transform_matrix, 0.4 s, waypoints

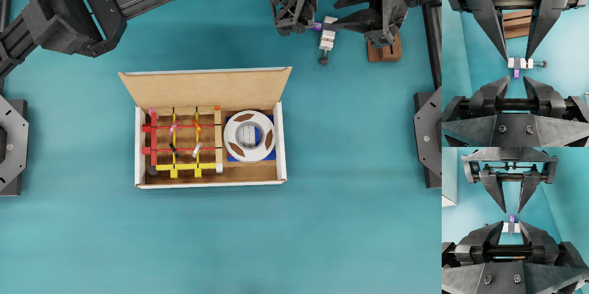R 237 -231 73, 13 75 -64, 98 -18 -1, 33. L 247 -179 51, -10 -58 -81, -98 18 -1, 29. Camera -166 4 766, 21 0 -98, -2 -100 0
right matrix: 0.127 0.983 0.135 0.237 0.632 -0.185 0.752 -0.231 0.764 -0.010 -0.645 0.073; gripper: 0.033
left matrix: -0.152 -0.983 -0.100 0.247 -0.797 0.182 -0.576 -0.179 0.585 -0.008 -0.811 0.051; gripper: 0.029

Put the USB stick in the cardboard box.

right matrix: 0.146 0.974 0.173 0.236 0.623 -0.226 0.749 -0.232 0.768 -0.001 -0.640 0.057; gripper: 0.000
left matrix: -0.169 -0.976 -0.136 0.246 -0.762 0.217 -0.611 -0.184 0.626 0.001 -0.780 0.038; gripper: 0.030
